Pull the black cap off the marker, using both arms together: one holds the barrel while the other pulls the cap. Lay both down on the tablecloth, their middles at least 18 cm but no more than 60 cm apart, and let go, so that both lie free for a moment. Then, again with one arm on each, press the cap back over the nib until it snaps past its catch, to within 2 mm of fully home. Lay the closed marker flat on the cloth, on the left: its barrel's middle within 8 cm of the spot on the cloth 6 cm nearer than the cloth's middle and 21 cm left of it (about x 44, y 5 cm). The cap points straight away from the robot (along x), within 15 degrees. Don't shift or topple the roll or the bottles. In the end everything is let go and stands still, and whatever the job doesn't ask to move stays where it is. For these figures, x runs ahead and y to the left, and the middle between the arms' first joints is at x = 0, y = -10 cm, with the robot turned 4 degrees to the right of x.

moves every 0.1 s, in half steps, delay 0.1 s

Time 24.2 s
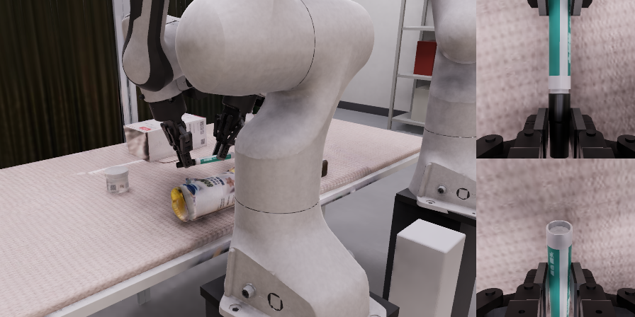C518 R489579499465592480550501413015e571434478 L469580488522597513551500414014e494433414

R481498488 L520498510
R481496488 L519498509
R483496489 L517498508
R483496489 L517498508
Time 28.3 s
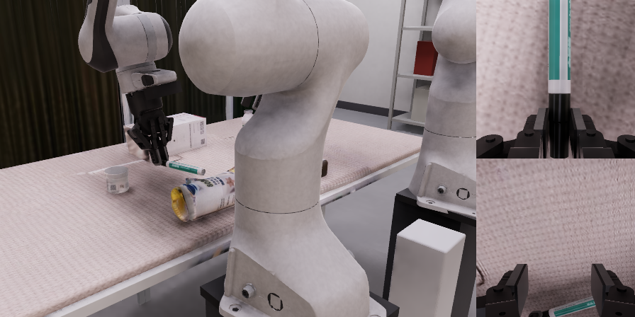C518 R508551510465591480550500414043e603424466 L454579489522597486443501418014e484440421

L478538507499536501490
L483542506499522501490
L490534505
L496512499
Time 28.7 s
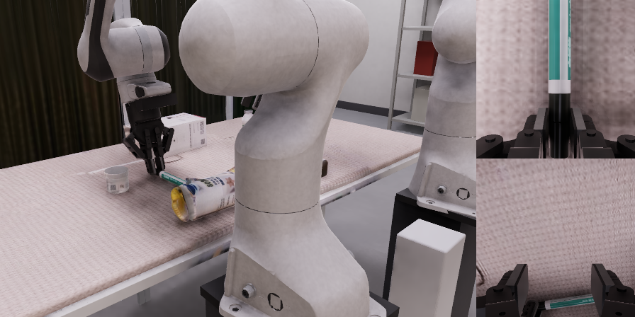C518 R508551510465591480550500414043e603424466 L452586490519597482428501430014e480444425

L496502499
L497500500499500501516
L499502499499500501516
L499502499499500501516
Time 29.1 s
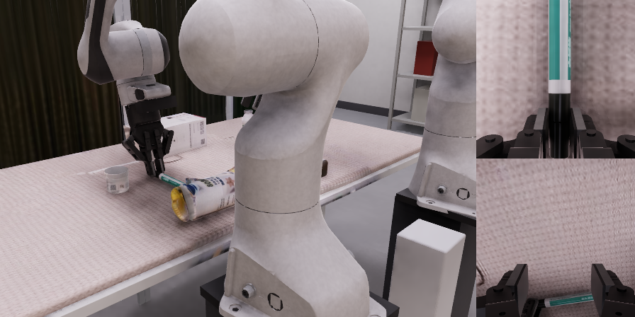C518 R508551510465591480550500414043e603424466 L451587490518597482428501430018e480445425

L499500499500500500509
L500474500
L500450500
L501426499
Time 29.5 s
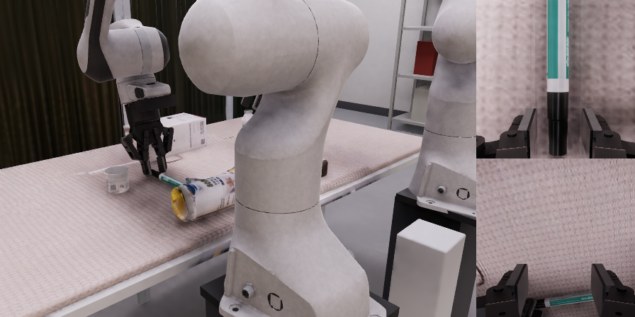C518 R508551510465591480550500414043e603424466 L451585491518597482428500430031e481444424

L503430497
L503448497
L504460498
L503466500
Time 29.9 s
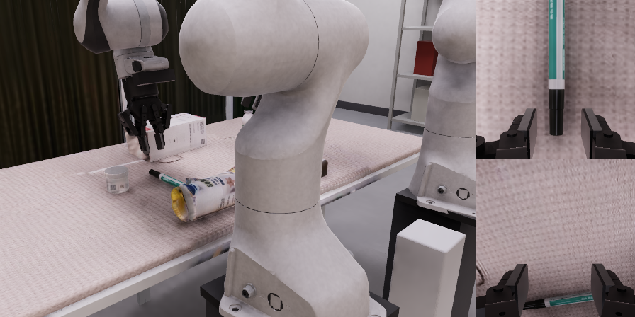C518 R508551510465591480550500414043e603424466 L451571490518597482428500430031e485438419

L503468500
L503474500
L503480500
L503484500
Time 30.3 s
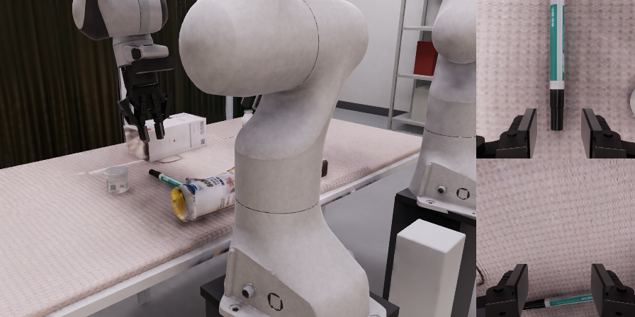C518 R508551510465591480550500414043e603424466 L451565490518597482428500430031e488436416

L501484499
L501484499
L503484500
L503486500
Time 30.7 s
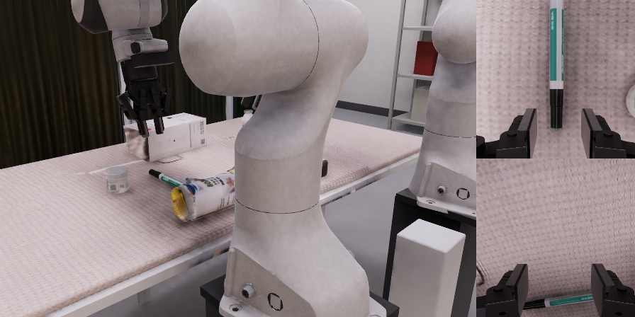C518 R508551510465591480550500414043e603424466 L451562490518597482428500430031e489435415

L503492500
hold
hold
hold
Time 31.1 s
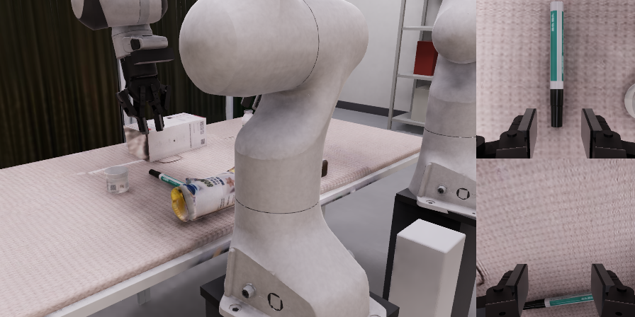C518 R508551510465591480550500414043e603424466 L451561490518597482428500430031e489435415

hold
hold
hold
hold
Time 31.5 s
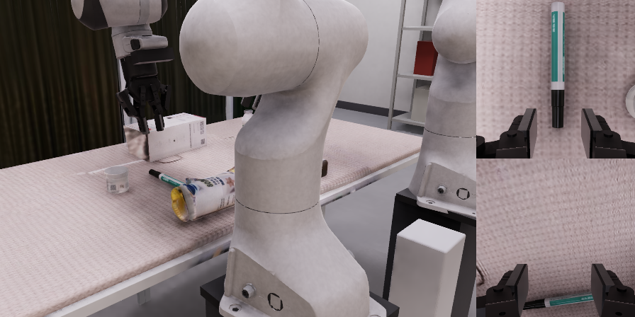C518 R508551510465591480550500414043e603424466 L451561490518597482428500430031e489435415

hold
hold
hold
hold
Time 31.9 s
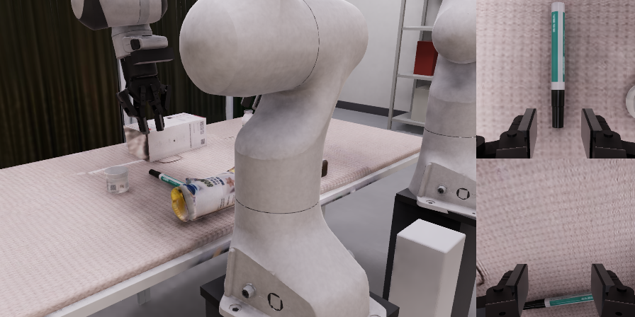C518 R508551510465591480550500414043e603424466 L451561490518597482428500430031e489435414

hold
hold
hold
hold
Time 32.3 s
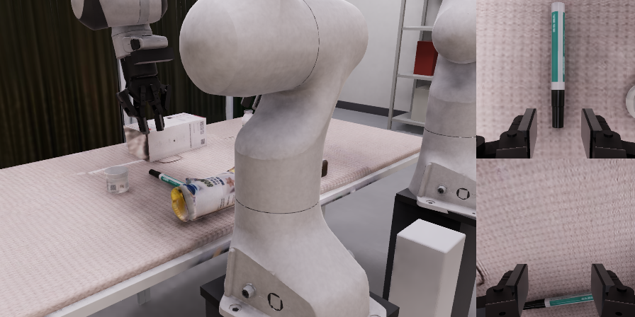C518 R508551510465591480550500414043e603424466 L451561490518597482428501430031e489435414

done
